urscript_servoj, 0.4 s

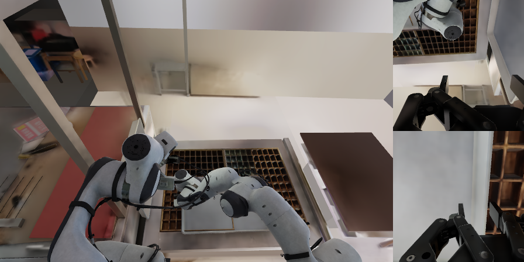R joints 36 81 13 -70 -25 146 50, 456 180 -247, -2 -2 -100, -13 99 -2, 42. L joints -6 -62 -7 -160 -2 127 -13, 350 237 390, 47 0 -88, -1 100 0, 88. Camera -98 80 1067, 68 3 -74, 4 -100 0
servoj([0.6274, 1.4099, 0.2258, -1.2221, -0.4384, 2.5524, 0.8771]) # right
rq_move(132) # right
servoj([-0.0993, -1.0781, -0.1300, -2.8003, -0.0356, 2.2139, -0.2251]) # left
rq_move(0) # left

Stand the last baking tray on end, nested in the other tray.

servoj([0.6503, 1.4518, 0.2175, -1.1635, -0.4284, 2.5609, 0.9161]) # right
